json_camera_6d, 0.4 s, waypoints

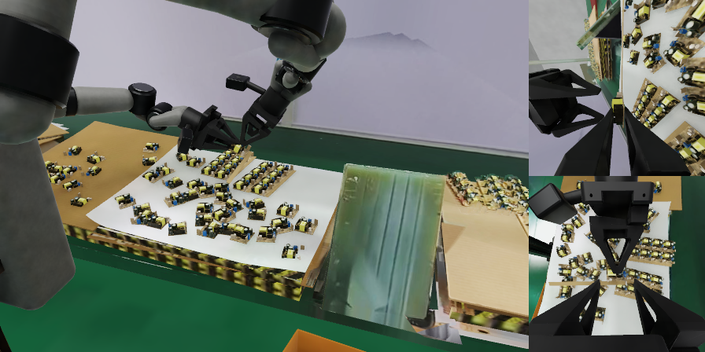R -37 -91 931, -54 64 54, 27 -47 84, 52. L -69 -73 953, 88 48 -1, -40 74 53, 16. Camera 522, 0 -88 -48
{"right": {"position": [-0.037, -0.091, 0.931], "rotation": [-0.793, -0.605, -0.080, 0.275, -0.471, 0.839], "gripper": 0.052}, "left": {"position": [-0.069, -0.073, 0.953], "rotation": [-0.265, 0.464, -0.845, -0.402, 0.744, 0.534], "gripper": 0.016}}

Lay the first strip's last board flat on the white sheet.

{"right": {"position": [-0.046, -0.079, 0.939], "rotation": [-0.793, -0.605, -0.076, 0.275, -0.467, 0.841], "gripper": 0.054}, "left": {"position": [-0.071, -0.071, 0.955], "rotation": [-0.262, 0.464, -0.846, -0.408, 0.741, 0.533], "gripper": 0.000}}
